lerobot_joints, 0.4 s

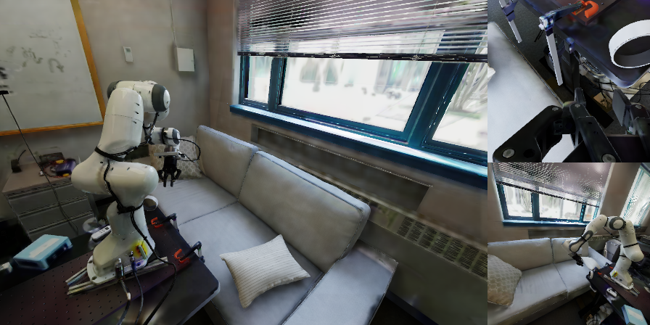R joints 47 32 3 -111 -4 97 7, 264 303 420, -43 -58 -69, -75 66 -9, 36. Camera -72 -671 1043, 62 65 -44, 74 -67 5
{"j1.pos": 46.7, "j2.pos": 31.6, "j3.pos": 3.4, "j4.pos": -111.1, "j5.pos": -4.5, "j6.pos": 96.7, "j7.pos": 6.9, "grip.pos": 41}

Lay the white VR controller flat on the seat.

{"j1.pos": 45.7, "j2.pos": 30.7, "j3.pos": 5.9, "j4.pos": -110.4, "j5.pos": -2.1, "j6.pos": 93.3, "j7.pos": 2.9, "grip.pos": 41}
